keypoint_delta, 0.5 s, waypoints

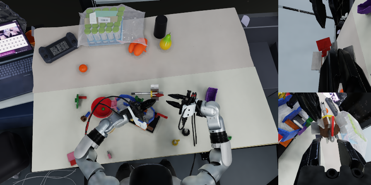R 122 822 287, -88 30 38, 9 -67 74, 23. L 54 838 281, 88 0 47, 9 98 -18, 3. Camera 1021, -1 93 36, 100 1 0

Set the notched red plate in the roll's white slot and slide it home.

R499496504499493507500498500 L501500499498497501499506500
